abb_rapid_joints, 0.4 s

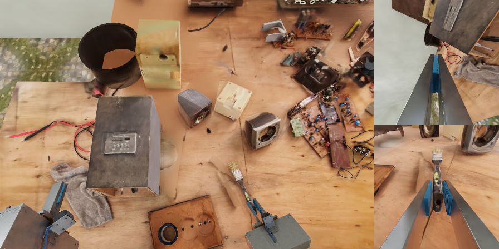R joints 130 -27 -8 110 -31 -49 -68, 399 -403 35, 82 6 -56, 7 -100 0, 17. L joints -137 -108 157 -89 16 94 15, 548 39 321, 86 -13 -50, -51 -18 -84, 0. Torso joints 78. Base. Camera 413 -196 803, 37 -11 -92, -29 -96 -1
T_ROB_R: MoveAbsJ [130.1,-26.8,-8.0,110.4,-30.9,-49.0,-68.4], vmax, fine, tool0;
T_ROB_R: g_MoveTo 16.7;
T_ROB_L: MoveAbsJ [-136.7,-108.2,157.4,-89.0,16.1,93.5,15.4], vmax, fine, tool0;
T_ROB_L: g_MoveTo 0.0;
Set_torso [78.0];
Set_base [0.0,0.0,0.0];

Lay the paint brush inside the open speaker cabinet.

T_ROB_R: MoveAbsJ [132.0,-24.5,-7.1,115.4,-26.6,-50.2,-72.6], vmax, fine, tool0;
T_ROB_R: g_MoveTo 0.0;
